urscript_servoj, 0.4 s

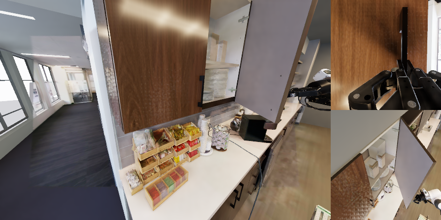R joints 25 -76 -40 -133 12 116 -54, 323 -115 753, 67 67 -32, -71 71 -1, 10. Camera 156 757 856, 83 -48 -29, -50 -87 -2
servoj([0.4332, -1.3351, -0.6967, -2.3189, 0.2161, 2.0235, -0.9398])
rq_move(226)

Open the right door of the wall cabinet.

servoj([0.5127, -1.3628, -0.8061, -2.1616, 0.1971, 1.7992, -1.0099])
rq_move(255)
